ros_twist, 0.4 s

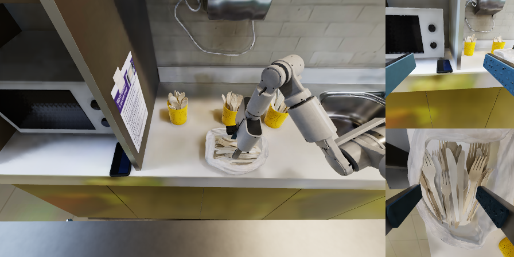R 439 -163 93, 1 11 -99, 100 -9 0, 78. L 159 280 135, 100 -9 1, -9 -100 0, 94. Base. Head 0 52. Camera 60 -1 681, 62 0 -78, -1 -100 0

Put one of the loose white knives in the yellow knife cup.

right_twist: {linear: {x: 0.006, y: 0.015, z: -0.022}, angular: {x: -0.01, y: 0.06, z: 0.17}}
right_gripper: {position: 0.044}
left_twist: {linear: {x: 0.000, y: 0.000, z: 0.000}, angular: {x: 0.00, y: 0.00, z: 0.00}}
left_gripper: {position: 0.094}
cmd_vel: {linear: {x: 0.000, y: 0.000}, angular: {z: 0.000}}
head: {pan: 0.00, tilt: 0.00}
